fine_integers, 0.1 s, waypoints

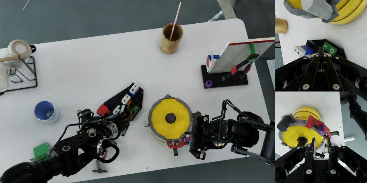R 279 -171 204, 12 36 -93, -95 31 0, 32. L 414 6 98, 44 -48 -76, -77 23 -59, 0. Camera 184 16 1219, 27 -4 -96, -14 -99 0
27934,-17086,20356,-16531,22726,3229,3180,41372,593,9850,-15677,23777,-10488,0

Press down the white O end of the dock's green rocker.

27837,-17058,18577,-16375,22812,3280,3222,41480,515,6834,-15704,23579,-10570,0
